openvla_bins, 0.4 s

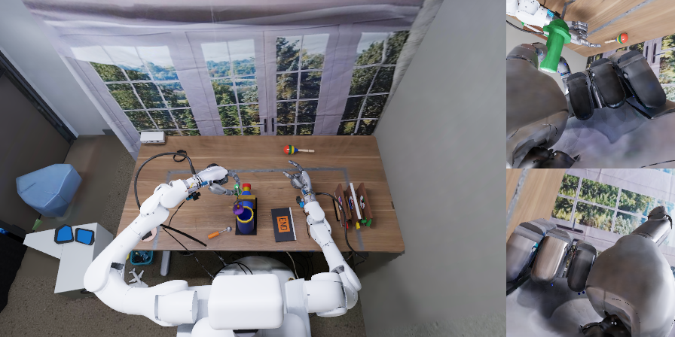R 166 6 1464, -90 -42 10, -32 50 -81, 95, tips -59 -116 225, -58 -230 224, -17 -149 123, 4 -150 118, 19 -160 112. L -66 82 1169, 61 54 58, 25 -83 51, 15, tips -64 148 221, -66 174 223, -35 144 125, -13 145 122, 3 153 113. Camera 1442, -2 -53 -85

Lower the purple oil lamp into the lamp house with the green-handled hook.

128 128 128 128 128 128 255 128 128 128 128 128 128 128 128 128 128 128 128 128 128 128 143 141 132 128 132 135 0 128 128 128 128 128 128 128 128 128 128 128 128 128 128 128
